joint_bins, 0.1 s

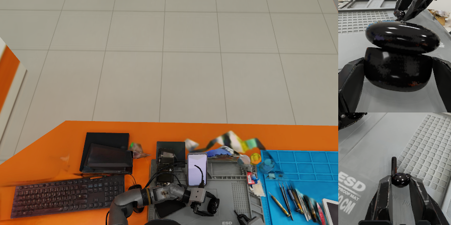R joints 48 -38 -30 -12 33 -4 56, 136 -277 21, 72 43 -55, 51 -86 -1, 16. L joints -57 20 -76 8 -49 9 -31, 175 -167 29, -24 -92 -31, -97 23 9, 61. Camera 30 -11 1066, 47 2 -88, 3 -100 -1

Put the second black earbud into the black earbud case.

127 118 126 127 128 130 134 0 128 128 128 128 128 128 128 157
